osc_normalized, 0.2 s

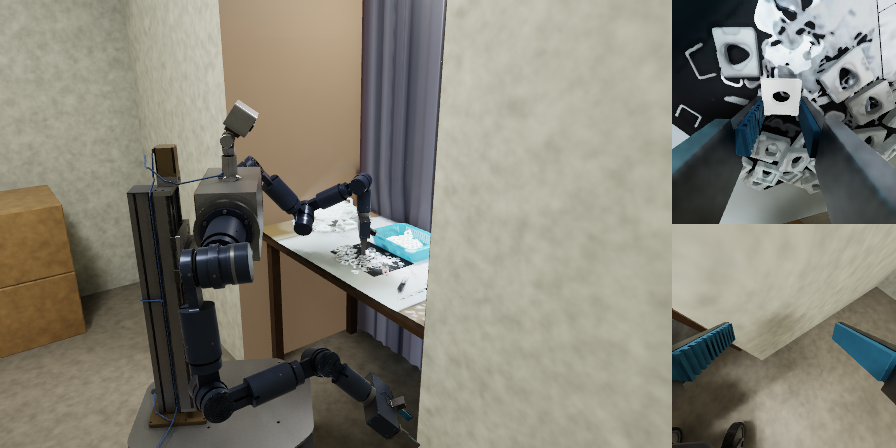R 538 -429 -113, 71 -4 -70, -5 -100 0, 92. L 546 469 16, 1 -1 -100, -9 -100 1, 29. Base. Camera 235 -1468 851, 9 93 -34, 99 -10 0

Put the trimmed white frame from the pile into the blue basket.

[0.000, 0.000, 0.000, 0.000, 0.000, 0.000, -0.99, 0.000, 0.000, 0.000, 0.000, 0.000, 0.000, 1.00, 0.000, 0.000, 0.000]
